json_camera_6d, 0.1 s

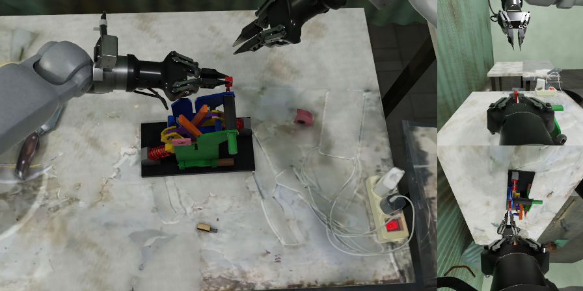R 33 -165 768, -68 33 65, 15 93 -32, 14. L 15 -126 880, 97 3 25, 6 94 -34, 8. Camera 996, 0 -35 -94
{"right": {"position": [0.033, -0.165, 0.768], "rotation": [0.715, 0.124, 0.688, 0.149, 0.935, -0.323], "gripper": 0.014}, "left": {"position": [0.015, -0.126, 0.880], "rotation": [0.247, -0.347, -0.905, 0.063, 0.937, -0.342], "gripper": 0.008}}

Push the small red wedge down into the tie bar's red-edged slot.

{"right": {"position": [0.033, -0.165, 0.768], "rotation": [0.715, 0.123, 0.688, 0.150, 0.935, -0.323], "gripper": 0.012}, "left": {"position": [0.015, -0.126, 0.881], "rotation": [0.244, -0.347, -0.905, 0.062, 0.937, -0.343], "gripper": 0.000}}
